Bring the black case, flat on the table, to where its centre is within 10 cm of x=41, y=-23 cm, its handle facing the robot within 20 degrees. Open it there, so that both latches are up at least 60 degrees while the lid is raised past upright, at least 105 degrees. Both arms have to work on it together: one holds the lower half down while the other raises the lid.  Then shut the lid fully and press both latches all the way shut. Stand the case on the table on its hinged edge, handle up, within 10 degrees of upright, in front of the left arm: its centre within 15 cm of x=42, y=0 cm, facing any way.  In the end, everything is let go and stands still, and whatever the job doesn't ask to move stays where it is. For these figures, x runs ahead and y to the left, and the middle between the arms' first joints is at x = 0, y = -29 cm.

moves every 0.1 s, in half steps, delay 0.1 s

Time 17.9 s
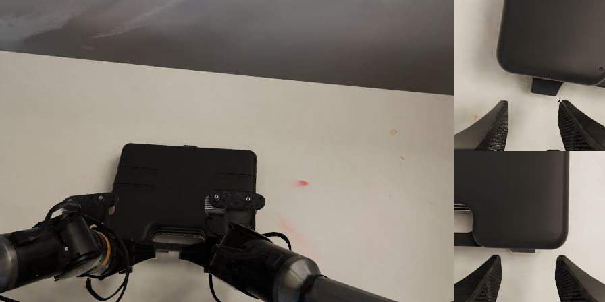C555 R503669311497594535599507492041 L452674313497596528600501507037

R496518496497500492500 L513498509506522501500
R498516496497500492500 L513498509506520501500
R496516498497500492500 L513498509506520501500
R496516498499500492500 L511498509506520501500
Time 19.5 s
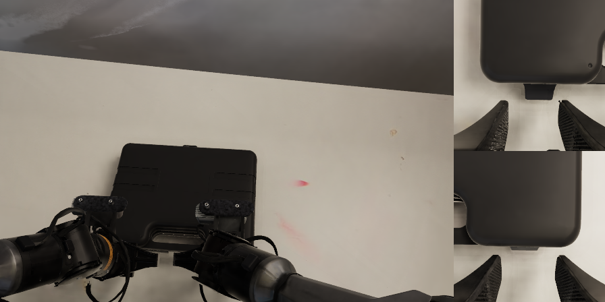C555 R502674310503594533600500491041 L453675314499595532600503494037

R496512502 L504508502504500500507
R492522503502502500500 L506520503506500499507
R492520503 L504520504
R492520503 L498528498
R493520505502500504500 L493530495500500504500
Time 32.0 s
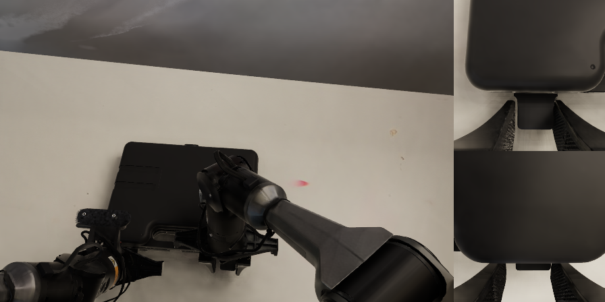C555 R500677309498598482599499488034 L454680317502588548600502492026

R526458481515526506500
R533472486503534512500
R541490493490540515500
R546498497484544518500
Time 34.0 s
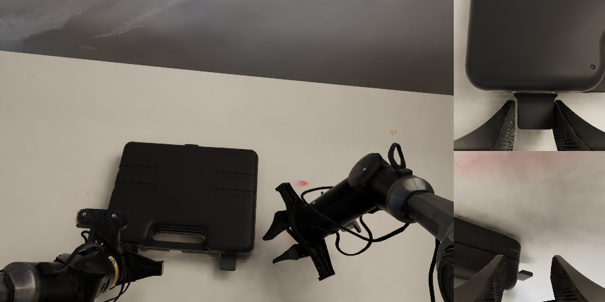C555 R520673316440580489531510405034 L455680317502588548600502492026

R497524525484550516500
R495526523482550516500
R492528521482550516500
R492528519482550516500
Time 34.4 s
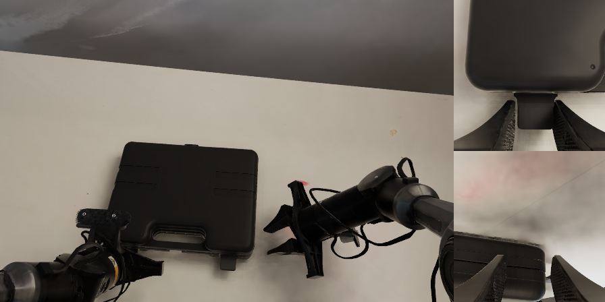C555 R519676321432573500505504400034 L455680317502588548600502492026

R482524514487534512500
R473518507493520507500
R462510502496508502500 L512500499
R454508499 L524500497
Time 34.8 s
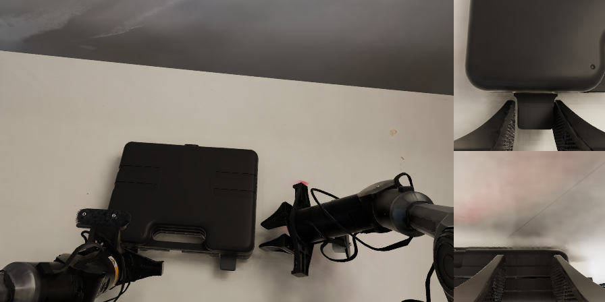C555 R516678324428569509487498401034 L455680317502588548600502492026

R465506496 L522500497
R478504499 L516500498
R479502494 L514488498496502496490
R477502493 L514476496489502495490
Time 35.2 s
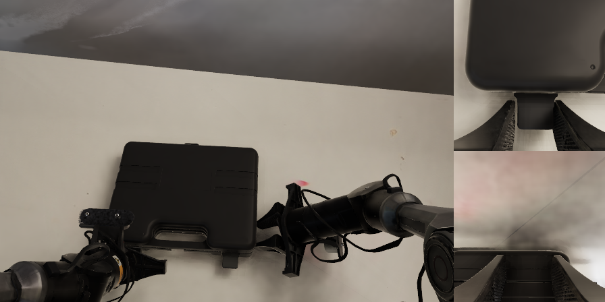C555 R514680325430571510486500401034 L455680318500588548600503494026

R477502493 L514458498479504494490
R479502492 L514440502475504493490
R481502494 L517424506471504493490
R481502494 L519422508467504494490
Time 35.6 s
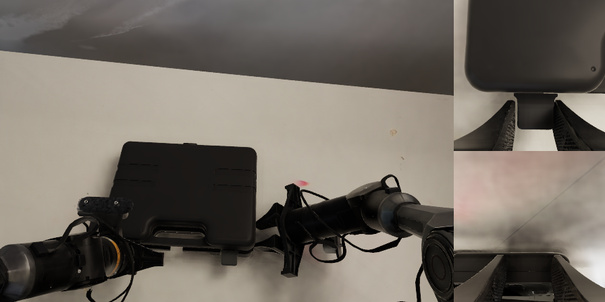C555 R513680325430570510485499401034 L455676317499593537600503494026

R481502492 L519442504477502493490
R481500492 L519446506479502492490
R481500492 L521450508483502492490
R481500492 L521450510483500492490
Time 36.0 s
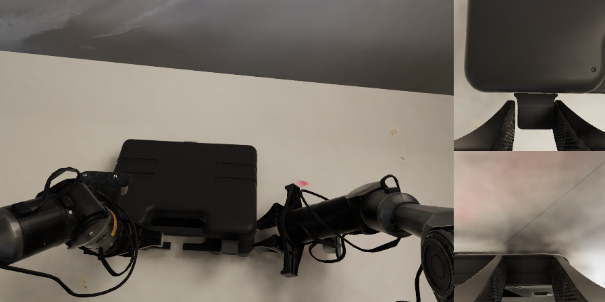C555 R513680325430571510485499401034 L455667318498598521600503494026

R483500492 L521460508487500491490
R485498492 L523466507489500491490
R485498492 L523468507491500491490
R487498493 L525470507493498491490
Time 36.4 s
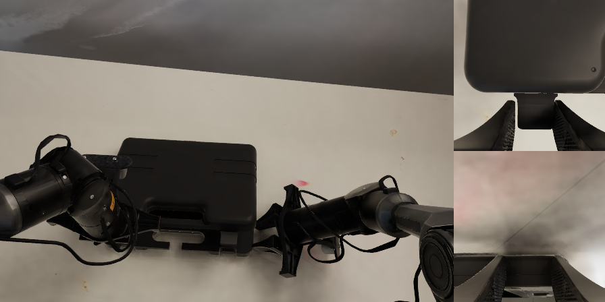C555 R513681325430570510485498401034 L454662320498599513600503493026

R487498493 L527472505493498491490
R487498493 L527474505493498491490
R489498493 L527474505493498491490
R489498493 L527478505495496489490
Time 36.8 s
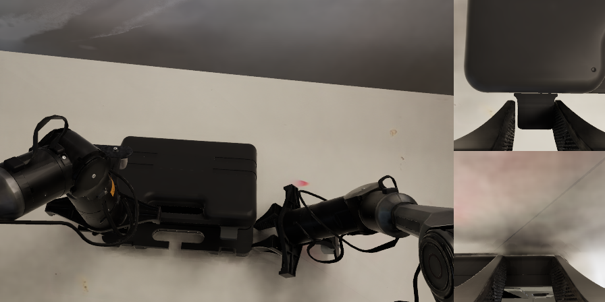C555 R513681325430570510485498401034 L454659321497600508600504492026

R489498493 L527484503497496488490
R489498493 L526488501499496488490
R489498493 L528490499501496490490
R489498493 L528490499501496490490
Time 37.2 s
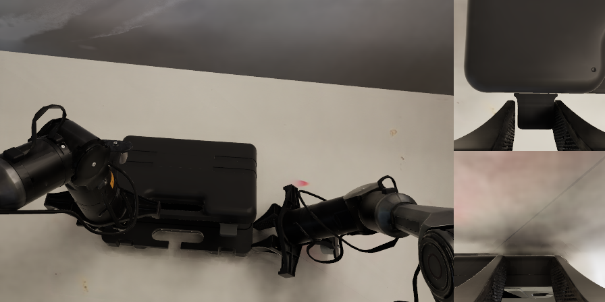C555 R512681325429570510485498401034 L454658321497600505600504492026

R491498493 L528490499501496490490
R491498493 L528492499501496490490
R491498493 L528492499501496488490
R491498493 L526492499501496490490
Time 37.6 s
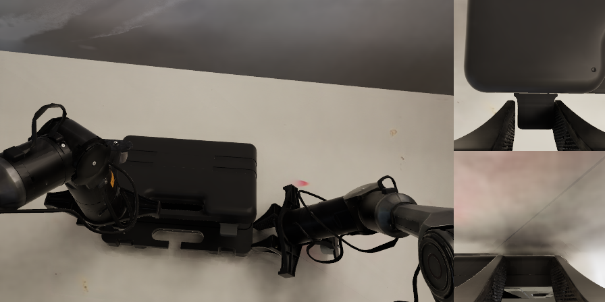C555 R512681325429570510485498401034 L454658321497600505600504492026

R509496491498498502466 L526492499501496490540
R527492489498498502466 L526492499501496490540
R528478485498498502480 L515494488509512489540
R530464480 L492498481517526494520
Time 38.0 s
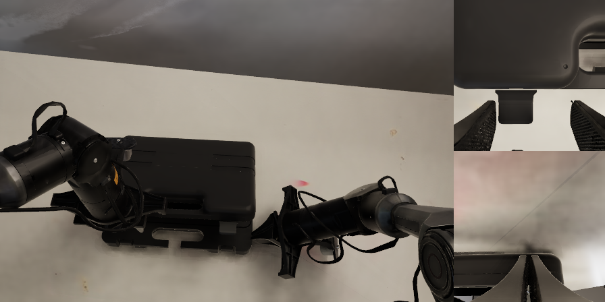C555 R512680324428569508486497401000 L459657321503600506600498494063

R518454480 L475502475524538497507
R506452481 L469506473526544501500
R485468490 L471506477527544503500
R469484496 L474504481529544503500
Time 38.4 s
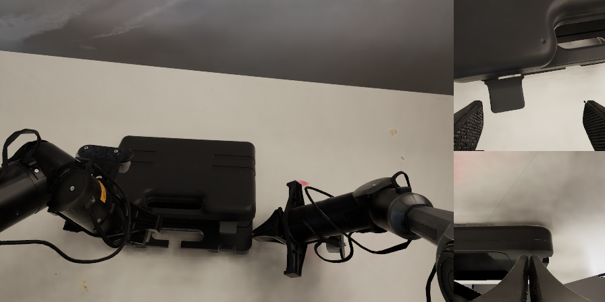C555 R512673322427568508486498401000 L459655318512598517597492476076

R470502502 L478504486529544505500
R480512514 L481504490531544506500
R496526521504506496500 L487502493531544506500
R507538521504506496500 L493500495531544508500
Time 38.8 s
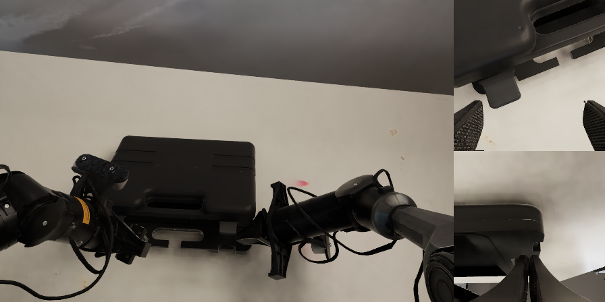C555 R506672320427568506489496401000 L459654316521593530589495454076

R512548519504506496500 L500498496533544508500
R512552515504504496500 L503498494533544508500
R516544512503504494500 L505498493533544510500
R519542506501504490500 L507498493531542510500
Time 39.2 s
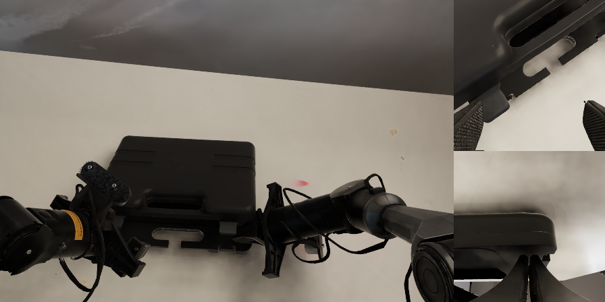C555 R504675322425566508487497401000 L463652316530587540576503436076

R522542501499502488500 L509500495531542510500
R524542501499502488500 L511502495533544510500
R524542499499502488500 L511504495534544512500
R526542499497504488500 L511506493534542514500
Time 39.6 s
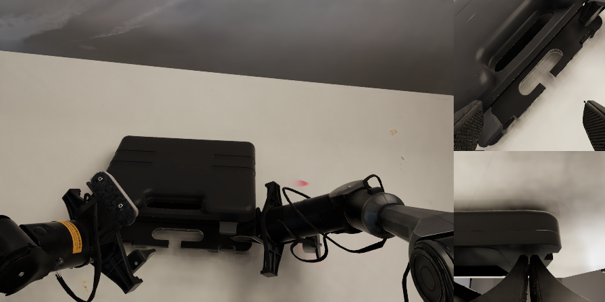C555 R503675323424565508488498401000 L467649316539579547560517422076

R526542499496504486500 L511508495534540514500
R526542499496504486500 L512510497534538516500
R526542499496504486500 L510510499536538518500
R526542499496504486500 L512510501536538518500
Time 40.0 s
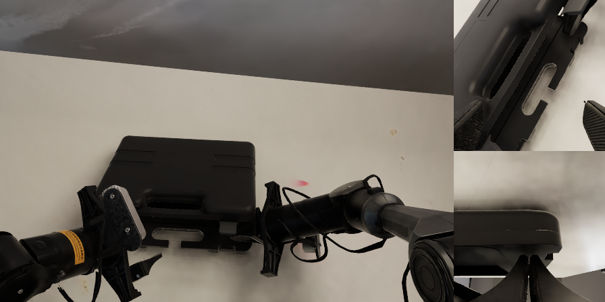C555 R503675323424565508488498401000 L471648315547571552542534416076

R526540499496504486500 L511514505539538520500
R526540499496504486500 L513516507539538522500
R526540499497504488500 L513518509539536522500
R526540499497504488500 L515518508539534524500
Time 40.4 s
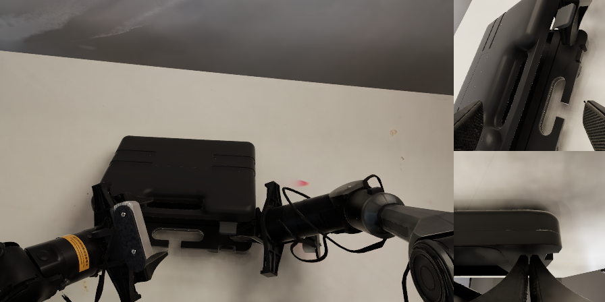C555 R503675323424565508488498401000 L476647317554562557525553419076

R526540499496504486500 L515518510539532524500
R526542499496504486500 L516520512541532525500
R526542499496504486500 L516520516541528523500
R526540499497504488500 L516520516539528524500
